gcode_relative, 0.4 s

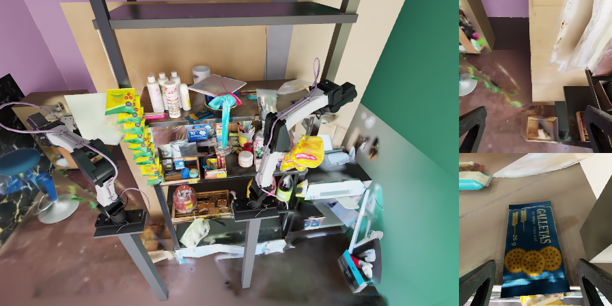R 229 -582 798, 87 3 -50, 2 -100 -3, 75. L 273 470 692, 83 -2 -56, -1 -100 3, 90. Camera -606 -110 1281, 75 -10 -65, -13 -99 0

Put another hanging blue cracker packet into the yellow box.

T1 G91 G1 X2.3 Y-0.9 Z-8.9 A-0.1 B0.1 C0.5 S74.4
